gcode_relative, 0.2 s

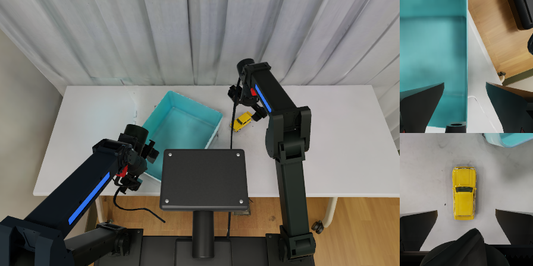R 487 -150 87, 4 -2 -100, 76 65 1, 84. L 217 192 138, 10 -5 -99, -89 44 -11, 61. Camera 2 0 875, 44 3 -90, 3 -100 -1

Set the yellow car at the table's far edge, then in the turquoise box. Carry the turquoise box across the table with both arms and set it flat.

T1 G91 G1 X0.0 Y0.5 Z-0.3
T2 G91 G1 X-0.2 Y0.0 Z0.5 A0.0 B0.0 C0.0 S60.4
